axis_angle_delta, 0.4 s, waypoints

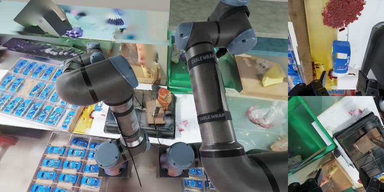R 395 -224 414, 13 16 -98, -79 62 0, 76. L 407 306 80, -50 6 -87, -12 -99 0, 68. Camera -136 -4 966, 51 0 -86, 1 -100 0

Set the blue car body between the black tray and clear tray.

right position: 0.0 0.0 0.0; rotation: 0.29 0.95 0.10 0.1; gripper: 7.6
left position: 0.0 0.0 0.2; rotation: -0.19 0.29 -0.94 0.3; gripper: 6.8
